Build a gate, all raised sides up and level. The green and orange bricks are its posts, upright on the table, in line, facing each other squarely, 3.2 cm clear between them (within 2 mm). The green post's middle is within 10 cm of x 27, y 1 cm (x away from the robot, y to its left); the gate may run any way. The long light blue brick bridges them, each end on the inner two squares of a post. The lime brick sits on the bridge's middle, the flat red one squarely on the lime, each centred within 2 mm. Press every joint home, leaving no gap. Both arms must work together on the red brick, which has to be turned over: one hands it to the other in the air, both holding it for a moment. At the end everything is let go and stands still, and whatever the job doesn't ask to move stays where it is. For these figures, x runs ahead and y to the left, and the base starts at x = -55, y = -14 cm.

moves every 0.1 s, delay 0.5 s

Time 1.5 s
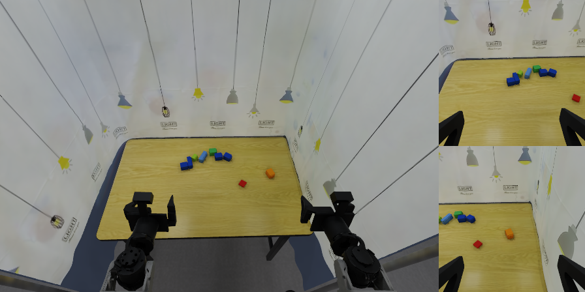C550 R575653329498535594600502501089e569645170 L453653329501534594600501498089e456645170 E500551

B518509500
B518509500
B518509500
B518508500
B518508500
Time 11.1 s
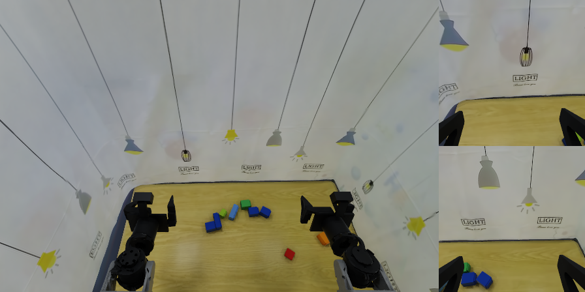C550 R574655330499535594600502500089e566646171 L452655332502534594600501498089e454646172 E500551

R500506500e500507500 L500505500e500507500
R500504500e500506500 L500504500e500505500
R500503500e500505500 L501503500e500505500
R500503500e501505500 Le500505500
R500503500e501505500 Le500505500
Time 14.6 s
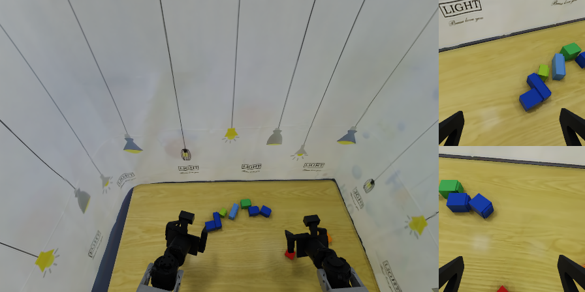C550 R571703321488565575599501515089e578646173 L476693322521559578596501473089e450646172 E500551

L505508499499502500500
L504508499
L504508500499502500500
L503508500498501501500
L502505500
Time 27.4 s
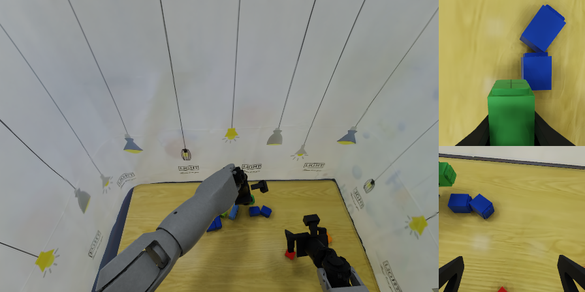C550 R571702321488565575599501515089e578646173 L528718356532595502508500400031e454640265 E500551

L468506482501505498490e493514469
L463507481501505499490e493513468
L458507479501505500490e493512468
L454509477500504501490e493511467
L451510476500504502490e493510467
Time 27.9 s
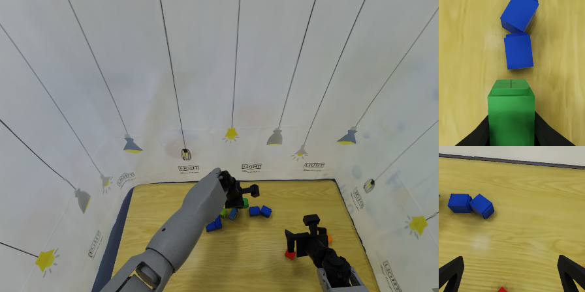C550 R571702321488565575599501515089e578646173 L519717350541591501499502400031e452646253 E500551

L450510475500504504490e493508468
L449509474500504505490e493507470
L450509474499504505490e493506471
L452508474499503505490e494505474
L456507476499502505490e495504476
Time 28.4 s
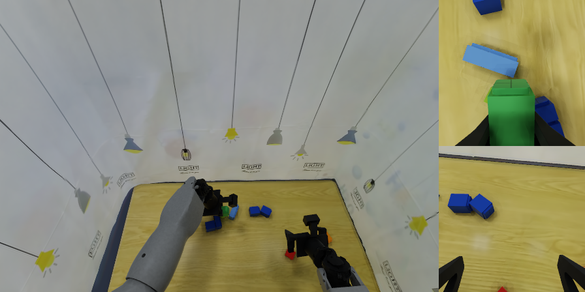C550 R571702321488565575599501515089e578646173 L496719342540592500491504401031e449651238 E500551

L463506478499502505490e495503480
L470505481499502504490e496503484
L477503487499502503490e498502489
L487502492e499502494
L496502496e500502497
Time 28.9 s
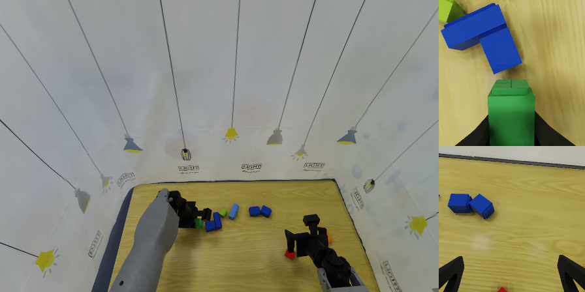C550 R571702321488565575599501515089e578646173 L471722330530595498485503401031e446653225 E500551

hold
hold
hold
hold
hold
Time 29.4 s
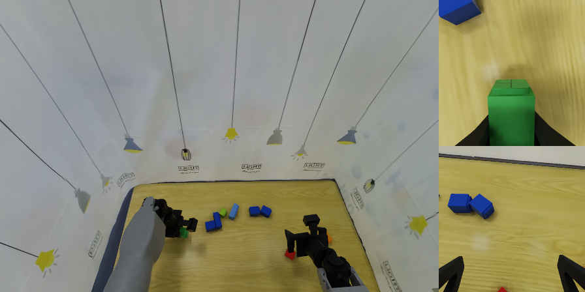C550 R571702321488565575599501515089e578646173 L460723324526597496483500402031e444653219 E500551

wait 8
L499509500
L499515501
L499517500
L499514500
L500510502
L501509502
L501509502
L500509501
L500509501
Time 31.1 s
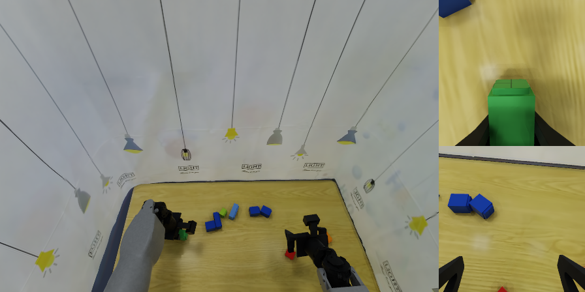C550 R571702321488565575599501515089e578646173 L459729323526597495483500402031e444653220 E500551

L501506501
L501503501e495501502
L501502502e495501502
L501502502
L498502501
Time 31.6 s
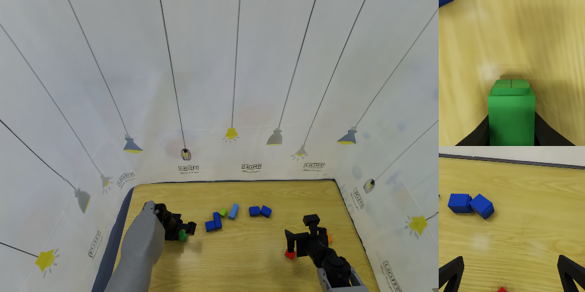C550 R571702321488565575599501515089e578646173 L459732323525597495483500402031e444653220 E500551

L498502501
L499502501
hold
hold
hold
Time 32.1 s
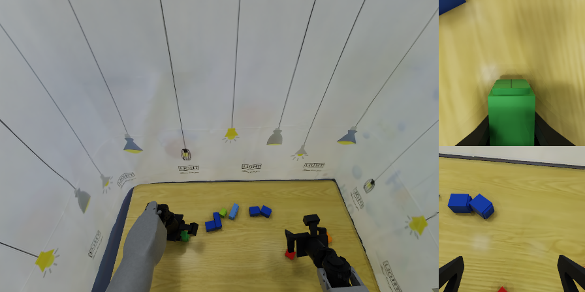C550 R571702321488565575599501515089e578646173 L460732323526597495482500402031e444653221 E500551

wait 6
L500502500500499500527
L500502500500499500527
L501502499499500500523
L501501499499500500505
hold
hold
hold
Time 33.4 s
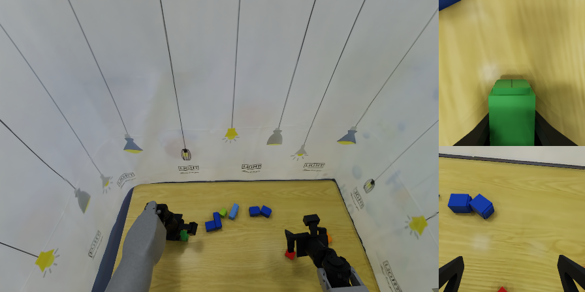C550 R571702321488565575599501515089e578646173 L460732324525597496483500402052e444653221 E500551

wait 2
L499494501
L498486501
L497477501502500505500
L496474501503500510500
L500479498503500514500
L506486496502500516500
L510490496502500517500e496501496
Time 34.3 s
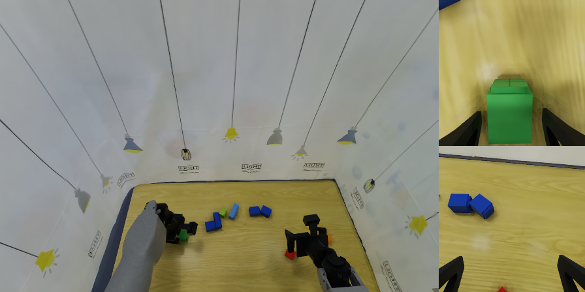C550 R571702321488565575599501515089e578646173 L460729324525597495482499402056e444653221 E500551

L512491497503500516500e496501499
L508491498503501517500
L506490500504500517500
L508491502504500516500
L510494500503500515500
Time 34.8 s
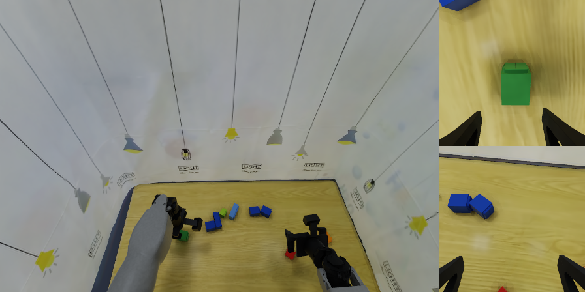C550 R571702321488565575599501515089e578646173 L462719324501600499484499401056e443653219 E500551

L506498501502500509500
L501504501501500503500
L499508500
L499508500
L499508500e508503498
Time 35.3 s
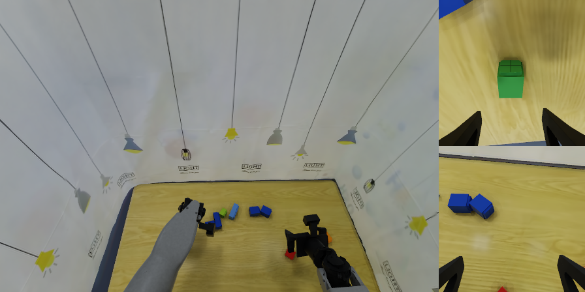C550 R571702321488565575599501515089e578646173 L465714323468595505483499401056e444653219 E500551

L499509501e510503498
L501509500
L503507497
L502505497
L502503499
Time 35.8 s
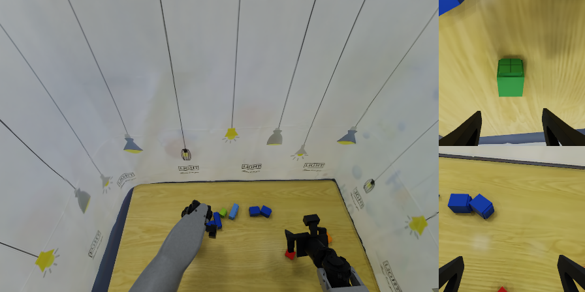C550 R571702321488565575599501515089e578646173 L465716323467594505484500401056e445653220 E500551

L502503499
L502503499
L502503499
L501503499
L501502499
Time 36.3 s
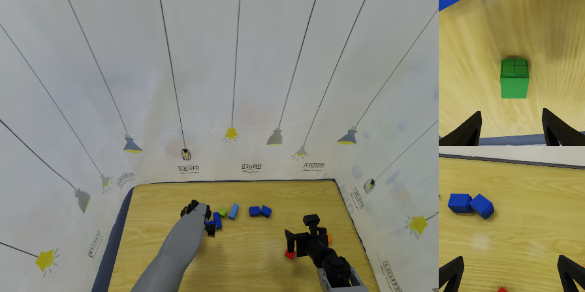C550 R571702321488565575599501515089e578646173 L465717324467594505484500401056e446653219 E500551

L501502499
L501502500
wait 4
L500513499
L500522498500501500500
L500523496
L499518498
L499515499
L499513500
L498511500
L498510500
L499509501
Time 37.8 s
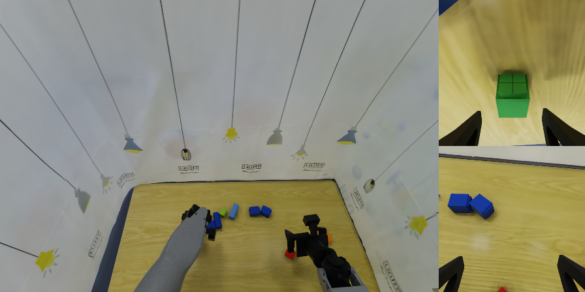C550 R571702321488565575599501515089e578646173 L464725323467594506482500402056e447654219 E500551

L499508501
L499508501
L499506501
L499503501e506502500
Le505502500
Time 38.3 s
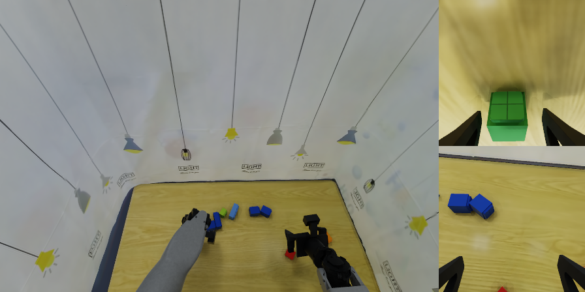C550 R571702321488565575599501515089e578646173 L464730322467594505482499402056e448654219 E500551

L502501501
hold
hold
hold
hold
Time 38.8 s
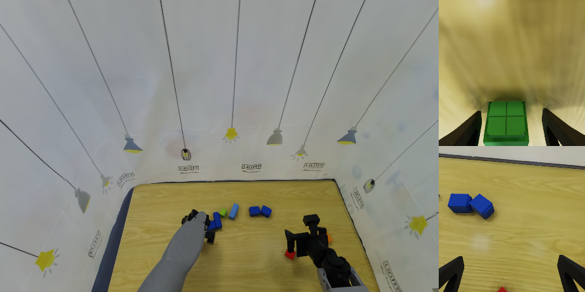C550 R571702321488565575599501515089e578646173 L463732323467594505483500401056e449654220 E500551

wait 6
L500502500500500500460
L500502500499500500460
L500502500499500500460
L500502499500500500469
L499502499500500500469
L500502500500500500469
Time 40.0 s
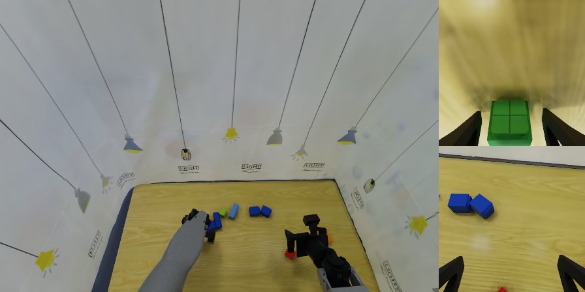C550 R571702321488565575599501515089e578646173 L463732323467594505483500402042e450654220 E500551

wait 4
L500493500
L499485500
L499474501
L499469501
L497461501
L496455501
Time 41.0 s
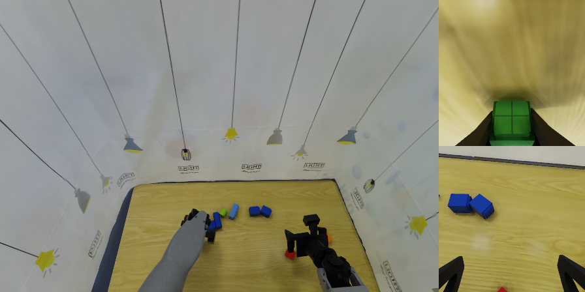C550 R571702321488565575599501515089e578646173 L464731322467594505483499401031e450654220 E500551

L496471502
L496491502e501502497
L497503499e503502497
L498504498
L501503499
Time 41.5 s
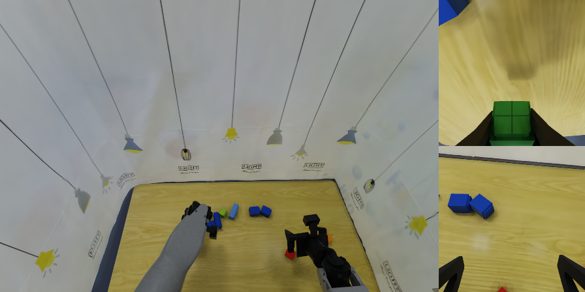C550 R571702321488565575599501515089e578646173 L466713323468595504483499401031e448654218 E500551

L501502500
hold
hold
hold
hold
